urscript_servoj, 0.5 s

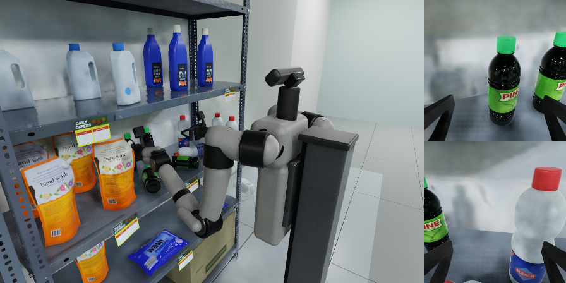R joints 0 18 2 -123 19 31 -4, 656 -193 155, 98 20 -7, 20 -98 0, 89. L joints 1 9 -5 -124 9 34 -2, 657 137 155, 98 -20 -7, -21 -98 0, 89. Torso joints 625. Base. Camera -255 684 552, 60 -72 -34, -77 -64 0
servoj([-0.0009, 0.3104, 0.0327, -2.1520, 0.3334, 0.5444, -0.0697]) # right
rq_move(3) # right
servoj([0.0146, 0.1610, -0.0845, -2.1669, 0.1650, 0.5876, -0.0357]) # left
rq_move(2) # left
set_torso([0.625])
set_base([0.000, 0.000, 0.0000])

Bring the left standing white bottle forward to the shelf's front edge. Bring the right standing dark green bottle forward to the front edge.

set_base([0.008, 0.004, -0.0016])
